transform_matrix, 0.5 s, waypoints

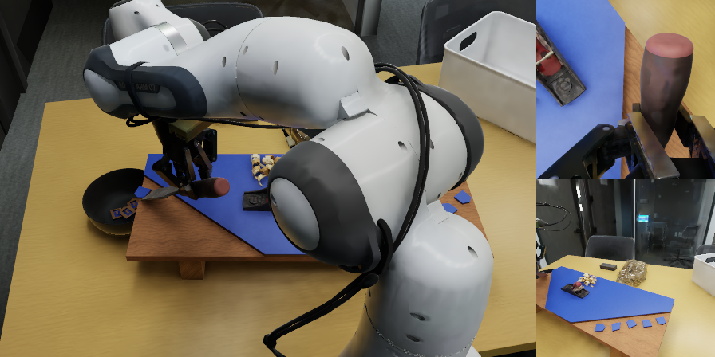R 433 221 220, -23 -20 -95, -70 71 2, 34. Camera -253 185 920, 70 -9 -71, -13 -99 0
matrix: -0.673 -0.702 -0.233 0.433 -0.674 0.712 -0.197 0.221 0.304 0.024 -0.952 0.220; gripper: 0.034

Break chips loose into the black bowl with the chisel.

matrix: -0.681 -0.686 -0.258 0.467 -0.644 0.728 -0.235 0.253 0.349 0.006 -0.937 0.249; gripper: 0.000
